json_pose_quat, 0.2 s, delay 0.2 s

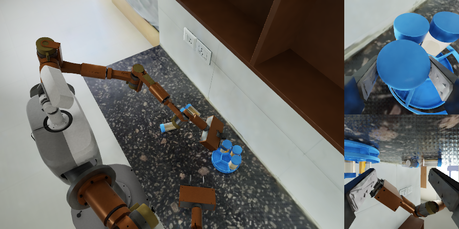R 362 -308 82, 56 73 -40, -80 61 -1, 58. L 589 -241 92, 48 -61 -63, -78 -63 2, 47. Camera 73 -543 1185, 29 46 -84, 85 -52 0
{"right": {"position": [0.362, -0.308, 0.082], "rotation": [0.493, -0.373, 0.748, 0.241], "gripper": 0.058}, "left": {"position": [0.589, -0.241, 0.092], "rotation": [0.191, 0.817, -0.386, 0.383], "gripper": 0.047}}

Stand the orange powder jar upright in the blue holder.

{"right": {"gripper": 0.057}, "left": {"position": [0.588, -0.243, 0.085], "rotation": [0.184, 0.816, -0.391, 0.384], "gripper": 0.001}}
